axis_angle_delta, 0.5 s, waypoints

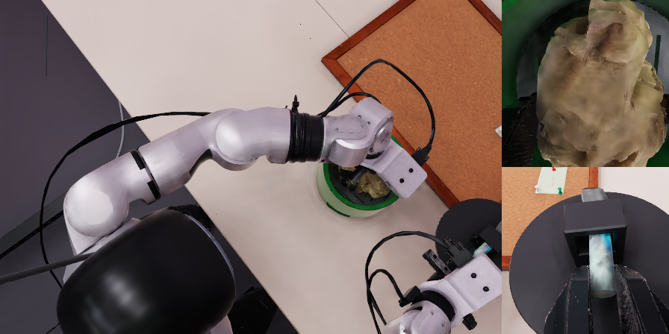R 364 -203 164, 88 4 -47, 5 -100 0, 13. L 354 -12 68, 3 -23 -97, -99 -16 1, 65. Camera 97 -49 931, 13 17 -98, 79 -61 0

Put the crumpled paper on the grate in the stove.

right position: 0.0 0.0 0.0; rotation: 0.02 0.39 0.92 0.8; gripper: 0.0
left position: 0.0 0.2 3.3; rotation: -0.97 -0.13 -0.20 0.7; gripper: 6.3
